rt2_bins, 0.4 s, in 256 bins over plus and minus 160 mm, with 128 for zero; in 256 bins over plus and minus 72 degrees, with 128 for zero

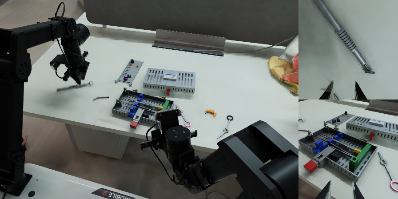R 274 -74 83, 81 50 -30, 52 -85 1, 25. L 427 307 59, 4 1 -100, 100 -2 4, 26. Camera -213 -181 690, 68 21 -70, 30 -95 0

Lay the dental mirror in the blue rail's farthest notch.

0 128 128 128 128 128 128 180 131 165 128 127 131 179 177
